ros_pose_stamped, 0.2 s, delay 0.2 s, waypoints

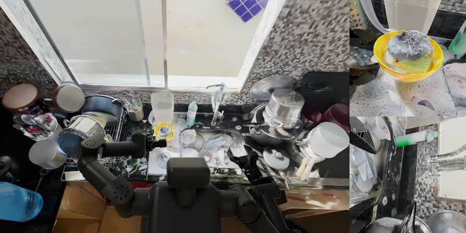R 402 -353 245, 92 20 -35, 21 -98 -1, 95. L 512 184 145, 71 -14 -69, -70 -14 -70, 27. Camera -119 48 1413, 53 -1 -85, 2 -100 2
right_pose: {position: {x: 0.4018, y: -0.3533, z: 0.2447}, orientation: {x: -0.817, y: -0.086, z: -0.567, w: 0.063}}
right_gripper: {position: 0.0946}
left_pose: {position: {x: 0.5124, y: 0.1840, z: 0.1452}, orientation: {x: -0.676, y: 0.622, z: -0.336, w: 0.207}}
left_gripper: {position: 0.0271}

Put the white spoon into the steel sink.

right_pose: {position: {x: 0.4013, y: -0.3531, z: 0.2438}, orientation: {x: -0.816, y: -0.086, z: -0.568, w: 0.062}}
right_gripper: {position: 0.0942}
left_pose: {position: {x: 0.5099, y: 0.1841, z: 0.1421}, orientation: {x: -0.669, y: 0.616, z: -0.348, w: 0.228}}
left_gripper: {position: 0.0273}
